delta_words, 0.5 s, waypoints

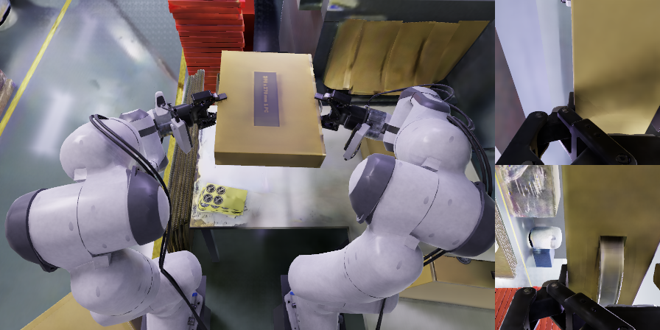R 221 715 630, -93 1 37, -1 -100 0, 87. L -53 717 629, 93 0 37, 0 100 0, 72. Camera 1100, 2 87 50, 100 -2 0

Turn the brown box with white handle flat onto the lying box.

R right 41 up 1 near 5 tipnear 1 ccw 2 tipleft 1 open 1 L right 1 up 2 cw 1 close 40
